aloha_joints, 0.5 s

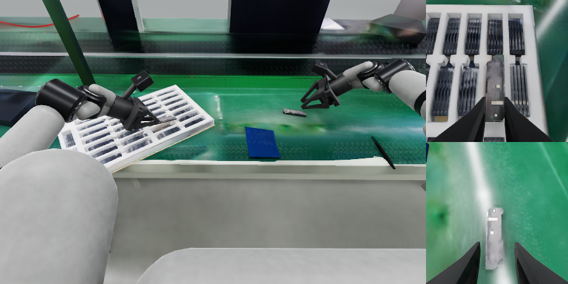R joints -54 29 -28 -37 9 -7 -79, 649 -249 48, 18 67 -72, 97 -24 1, 34. L joints -3 59 9 -127 26 47 -55, 538 229 64, 41 -59 -69, -82 -58 0, 18. Torso joints 480. Base. Camera 64 59 457, 70 0 -72, 0 -100 1
[-0.049, 1.023, 0.162, -2.213, 0.452, 0.821, -0.963, 0.20, -0.940, 0.498, -0.492, -0.645, 0.155, -0.119, -1.383, 0.38, 0.480, 0.000, 0.000, 0.000]

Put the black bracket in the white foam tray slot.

[-0.035, 1.023, 0.160, -2.204, 0.443, 0.800, -0.958, 0.16, -0.913, 0.475, -0.434, -0.630, 0.097, -0.135, -1.391, 0.39, 0.480, 0.000, 0.000, 0.000]
